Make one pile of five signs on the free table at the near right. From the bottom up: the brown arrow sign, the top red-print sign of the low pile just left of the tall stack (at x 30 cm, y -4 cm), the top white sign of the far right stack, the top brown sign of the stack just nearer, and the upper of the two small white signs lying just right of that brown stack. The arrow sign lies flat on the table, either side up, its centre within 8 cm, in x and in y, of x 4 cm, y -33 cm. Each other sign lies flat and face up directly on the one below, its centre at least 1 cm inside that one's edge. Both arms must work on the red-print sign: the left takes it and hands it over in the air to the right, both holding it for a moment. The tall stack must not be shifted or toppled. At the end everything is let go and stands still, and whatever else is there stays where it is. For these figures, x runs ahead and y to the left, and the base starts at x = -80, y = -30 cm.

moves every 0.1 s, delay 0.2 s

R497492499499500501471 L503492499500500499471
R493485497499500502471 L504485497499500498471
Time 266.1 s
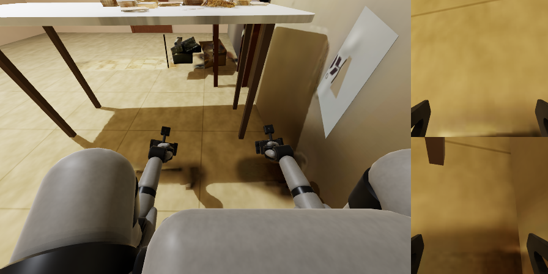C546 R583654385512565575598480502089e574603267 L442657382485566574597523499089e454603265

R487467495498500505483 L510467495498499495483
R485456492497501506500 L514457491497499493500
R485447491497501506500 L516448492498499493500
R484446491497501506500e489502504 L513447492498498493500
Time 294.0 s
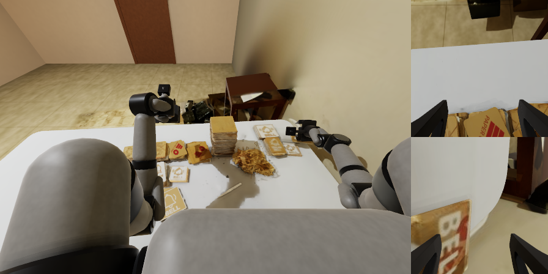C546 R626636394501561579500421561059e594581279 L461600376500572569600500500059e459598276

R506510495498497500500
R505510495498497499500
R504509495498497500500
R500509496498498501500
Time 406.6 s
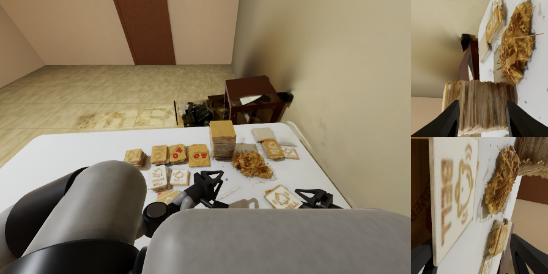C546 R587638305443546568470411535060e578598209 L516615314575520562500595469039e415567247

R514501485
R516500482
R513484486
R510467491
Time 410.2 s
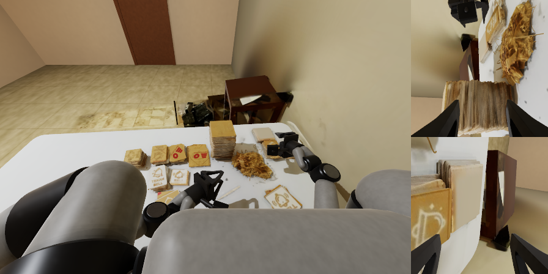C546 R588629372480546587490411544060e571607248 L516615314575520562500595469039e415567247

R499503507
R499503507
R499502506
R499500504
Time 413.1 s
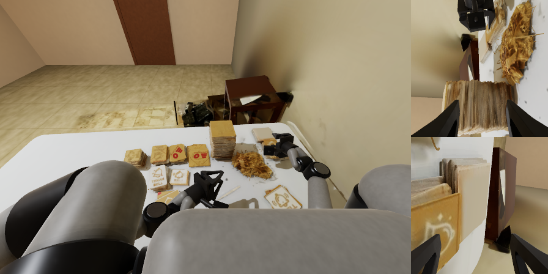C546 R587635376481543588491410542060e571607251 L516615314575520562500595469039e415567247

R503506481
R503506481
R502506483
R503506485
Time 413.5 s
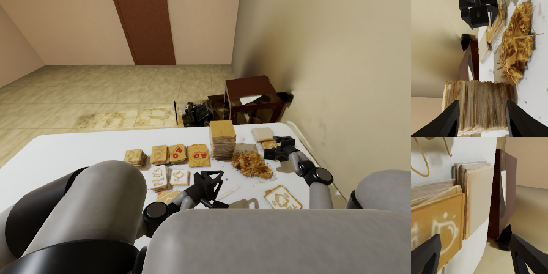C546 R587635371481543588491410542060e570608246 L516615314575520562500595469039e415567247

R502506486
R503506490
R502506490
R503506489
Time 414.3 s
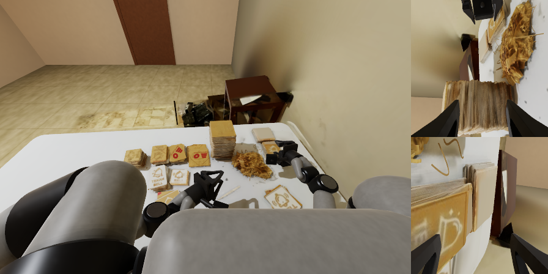C546 R587635365481543588491410542060e569608241 L516615314575520562500595469039e415567247

R502506495
R502506495
R503506495
R502505495
R502505496
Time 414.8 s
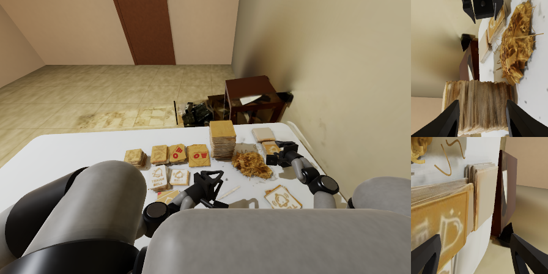C546 R587635365481543588491410542060e569608240 L516615314575520562500595469039e415567247

R502505496
R502505497
R502505497
R502504495
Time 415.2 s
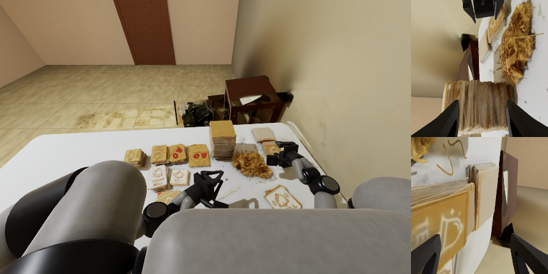C546 R587635364481543588491410542060e569608240 L516615314575520562500595469039e415567247

R502504492
R502504490
R501504490
R501504493
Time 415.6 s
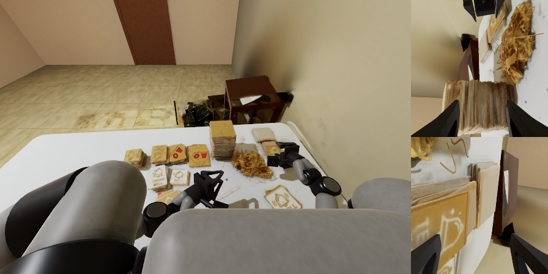C546 R588635362481544588491410543059e569608239 L516615314575520562500595469039e415567247

R500504496
R500504498
R500504498
R500504498
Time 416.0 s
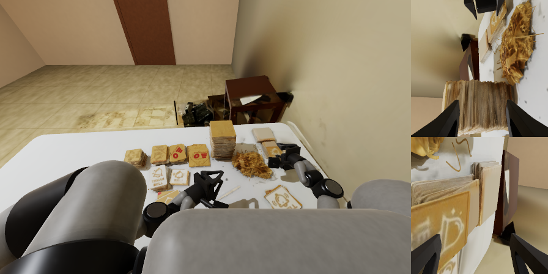C546 R588635361481544588491410543059e568608237 L516615314575520562500595469039e415567247

R500504498
R500504498
R500504498
R499498498
R500493498
R501486490500501500500
R502480482502502500500
R501483480504503501500
R499488485505502501500
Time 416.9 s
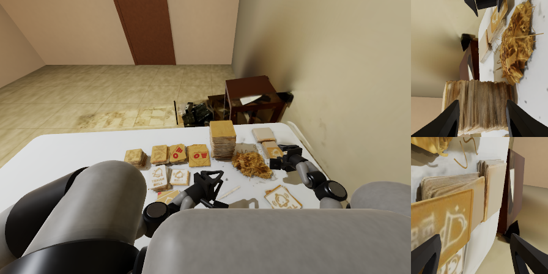C546 R589634356483547586490412546060e567608234 L516615314575520562500595469039e415567247

R499490489505502502500
R501487492505502501500
R499485496506501501500
R499485498506501501500
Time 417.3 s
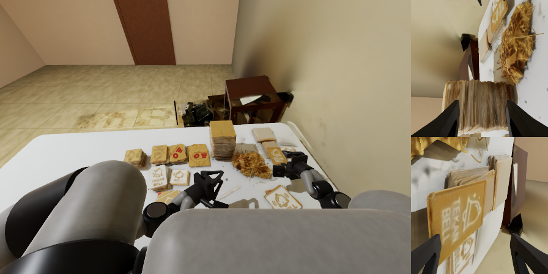C546 R590635348486548587492412547060e564608227 L516615314575520562500595469039e415567247

R498486501505500501500
R498485502505500501500
R499485501506501501500
R499486499506501501500
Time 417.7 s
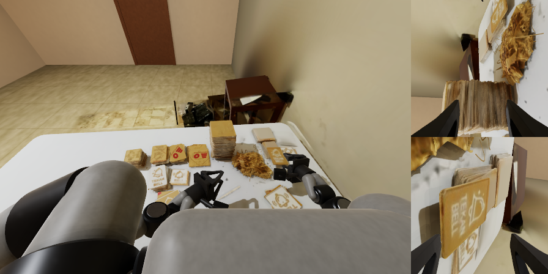C546 R590634346486547587492412547060e563608224 L516615314575520562500595469039e415567247

R499487499505501501500
R500486503505501500500e492501504
R499485506505500501500e493502506
R498486507505500501500
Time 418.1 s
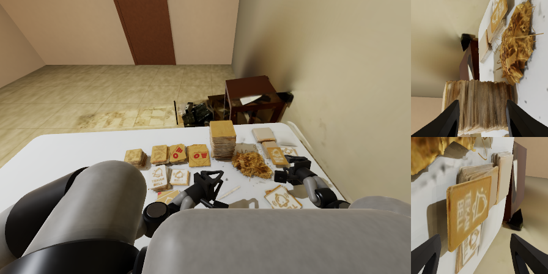C546 R590635343487547588493412546060e561607222 L516615314575520562500595469039e415567247

R500486507505500500500
R499487507505500500500
R499487507504500500500
R499490506503500501500
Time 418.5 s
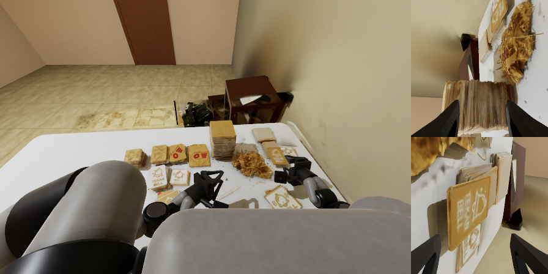C546 R590634343487546588494411545060e560608223 L516615314575520562500595469039e415567247

R498492504
R499496502
R499498501
hold
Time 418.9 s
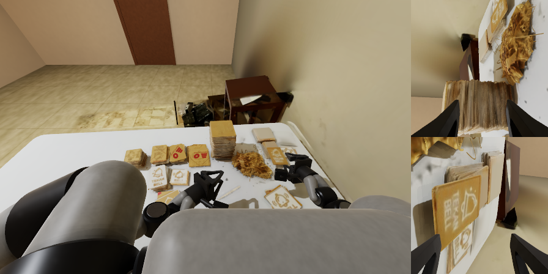C546 R590632344487544589494410543060e560608224 L516615314575520562500595469039e415567247

hold
R499504499
R498509499501500500500
R498518498
R498525499
R499523499
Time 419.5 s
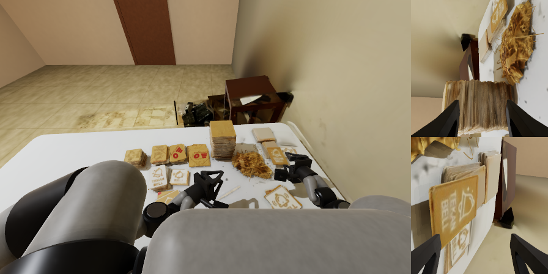C546 R590634345487541590494409541060e560608224 L516615314575520562500595469039e415567247

R498517500
R498508503
R498504505
R498501510
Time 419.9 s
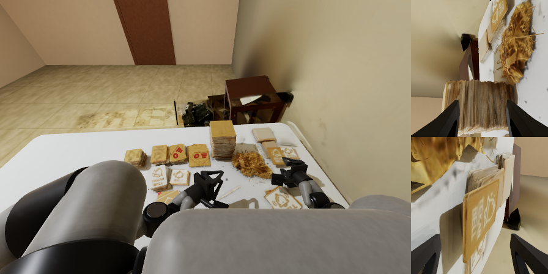C546 R590640344487542590494409542060e560608225 L516615314575520562500595469039e415567247

R499501513e499502513
R499502509e498501510
R498502507
R497504506
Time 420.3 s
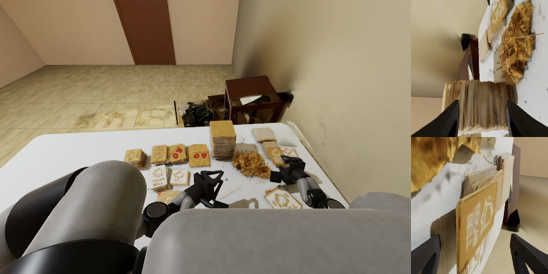C546 R590639349488541591494409540060e560609228 L516615314575520562500595469039e415567247

R496505507
R497502507
R498503507
R499505506
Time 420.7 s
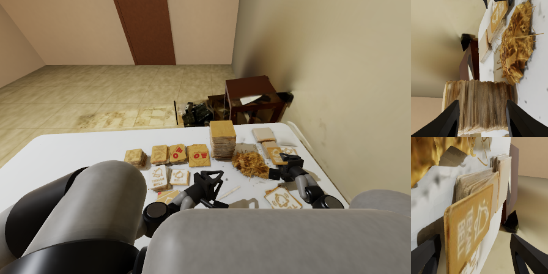C546 R589639351487540591494408540060e560609230 L516615314575520562500595469039e415567247

R499505506
R499505503
R499505500
R500506499
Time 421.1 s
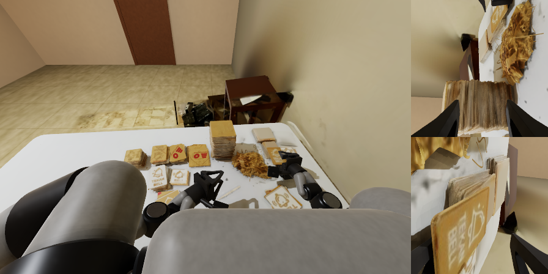C546 R588639353487540591494408540060e560609232 L516615314575520562500595469039e415567247

R500506499
R500505499
R500504499
R499503499
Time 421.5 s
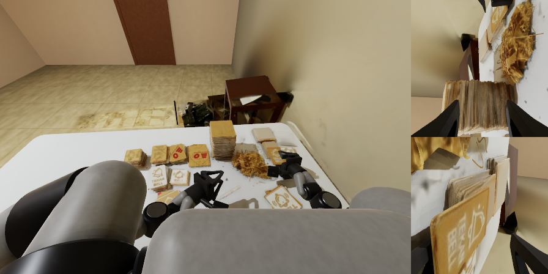C546 R588640353487541590494409540060e560609232 L516615314575520562500595469039e415567247

R499502500
R500501500
hold
hold
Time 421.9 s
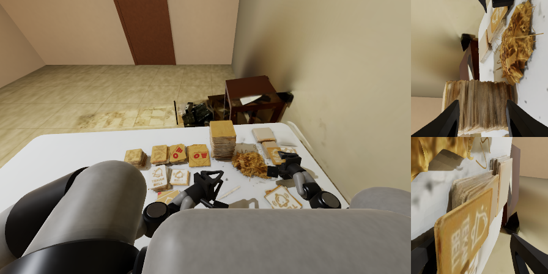C546 R588640353487542590494409541060e560609232 L516615314575520562500595469039e415567247

hold
hold
R500498498500500500460
R501496496500500500460
R501492494501500500460
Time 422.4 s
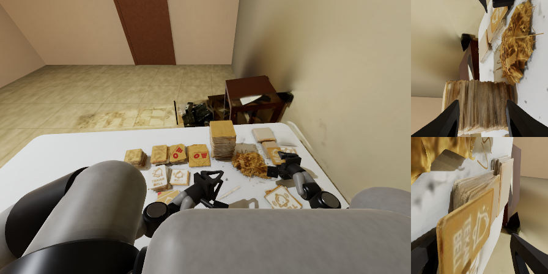C546 R588641353487542590494409542053e560609232 L516615314575520562500595469039e415567247

R502489493501500500474
R503489493500500499492
R503497490
R504492489
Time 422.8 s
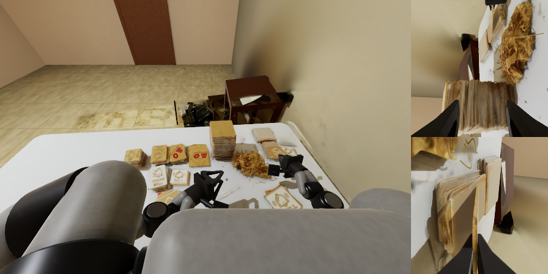C546 R588635353487540591494408539003e560609230 L516615314575520562500595469039e415567247

R505487489
R510475482500497500498
R513463477501493500498
R517474475500487498498
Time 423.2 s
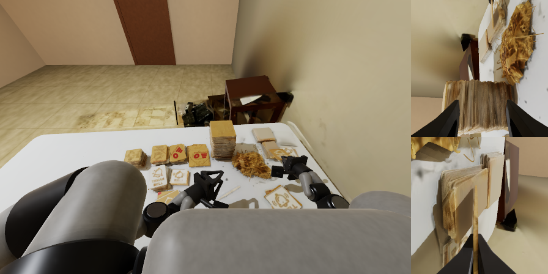C546 R590631348485542590495409542003e562608227 L516615314575520562500595469039e415567247

R512492478499481497498
R514503479497480497498
R515497481499480498498
R506494476500481498498
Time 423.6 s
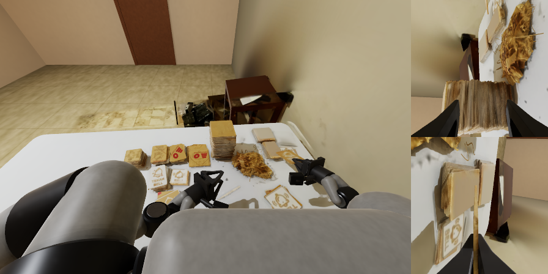C546 R595626339470544585487410542003e571605224 L516615314575520562500595469039e415567247

R498495469500483498498
R494496473501488499498
R491499473500493500498
R484498471501495500498
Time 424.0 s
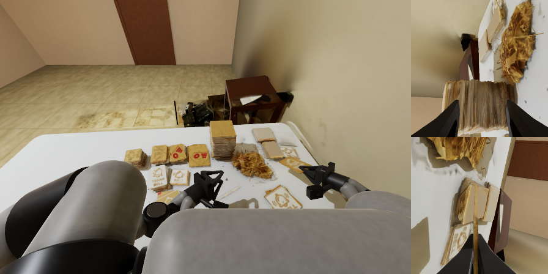C546 R596626328451546574474411538003e584600221 L516615314575520562500595469039e415567247

R478497466501494500498
R486496479501496501498
R487497479
R482495475502497500498
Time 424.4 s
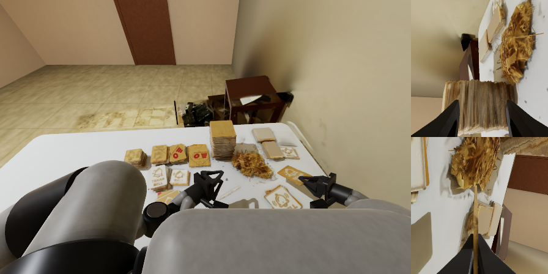C546 R591628317447548570472412539003e581599214 L516615314575520562500595469039e415567247

R476496467501496500498
R486499478
R489503483
R489506485502498500498
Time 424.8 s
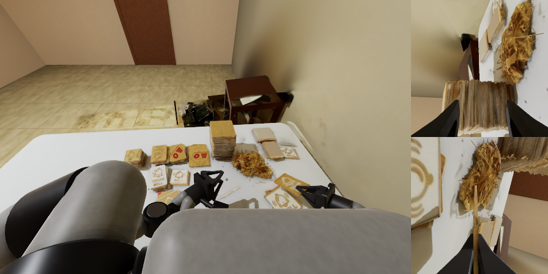C546 R584628307445548568470412538003e575598208 L516615314575520562500595469039e415567247

R487507483501497501498
R490505486
R493500492
R496501497
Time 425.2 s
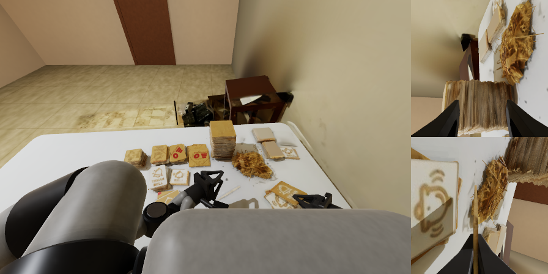C546 R581632302444548567469412537003e570599206 L516615314575520562500595469039e415567247

R497504499
R498504500
R498503501e502499499
R497503500e505496496
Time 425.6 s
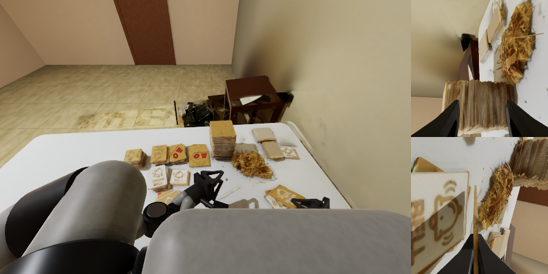C546 R580634300444549567469413538003e567600206 L516615314575520562500595469039e415567247

R498501500
R498501500
R498503501
R498501501e505496496
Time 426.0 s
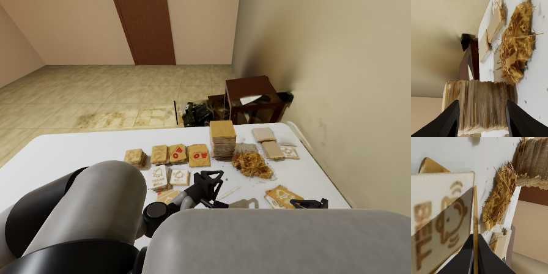C546 R580636300444548567469412537003e567600206 L516615314575520562500595469039e415567247

Re506496495
R498499498
R498498498
R499499499
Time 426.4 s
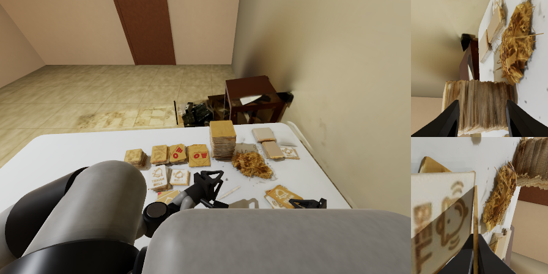C546 R580637301443547568470412536003e568599206 L516615314575520562500595469039e415567247

hold
hold
hold
hold
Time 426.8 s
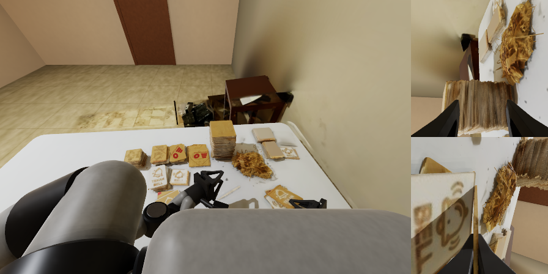C546 R580637301443547567470412536003e568599206 L516615314575520562500595469039e415567247

R500499499500500500540
R501500498500500500540
R502501498501500500540
R502500499501500500528
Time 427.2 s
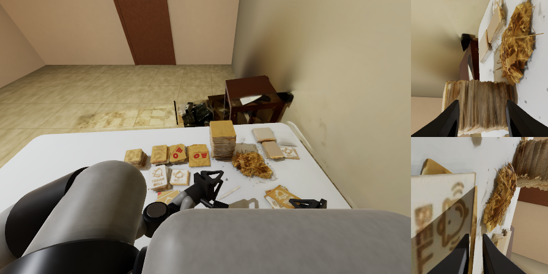C546 R580637300443547567470412536021e569599205 L516615314575520562500595469039e415567247

R502499499500500500516e505496497
R502500498500500500507e506496496
R506500494
R509499490
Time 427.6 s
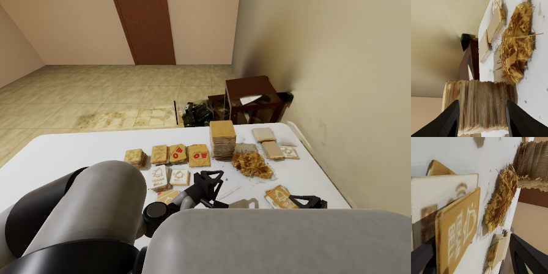C546 R580638300443547567469412536060e569598205 L516615314575520562500595469039e415567247

R514498485
R517498482
R514479491498501499500
R511461500497502498500
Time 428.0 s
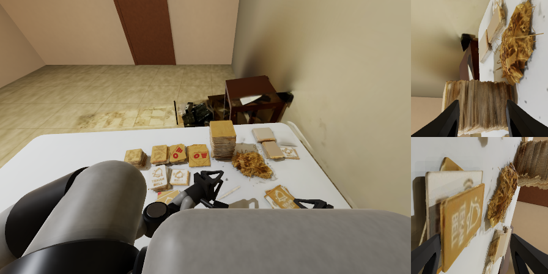C546 R584637295443546568470411535060e572596202 L516615314575520562500595469039e415567247

R510470518495503495500
R511490530492505494500
R510499534491506494500
R505497524494503496500e505507514
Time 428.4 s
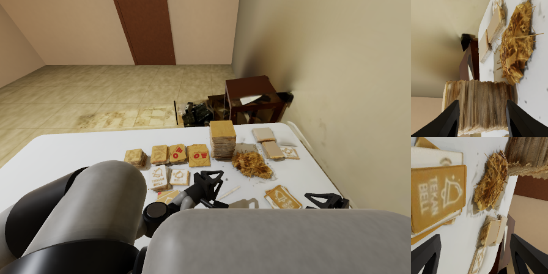C546 R589627300449553568469415543060e576593201 L516615314575520562500595469039e415567247

R505497525494503496500e501512519
R508496532494506495500
R512496537492507494500
R506494527495504496500
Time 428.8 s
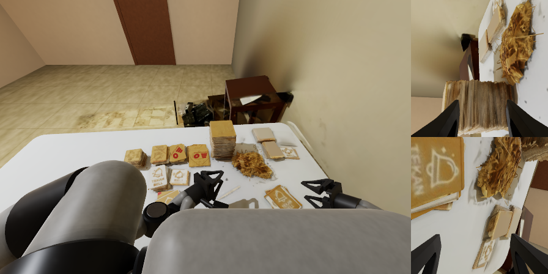C546 R592627309456562565467422552060e581594205 L516615314575520562500595469039e415567247

R506496527494504496500e500512525
R508499530492506495500e499514530
R510494539492507495500
R509494525495505496500
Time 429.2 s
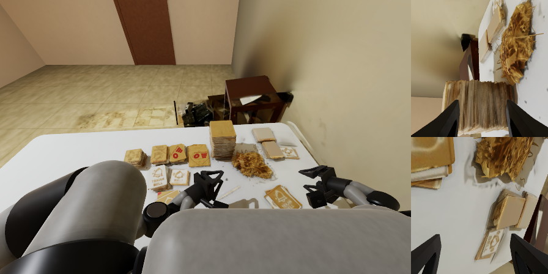C546 R595627322466572560466431564060e585597213 L516615314576520562500595469039e415567247

R507497525493504496500
R511503529488507495500
R509499529490506495500e511502532
R511498528489506495500e512499533
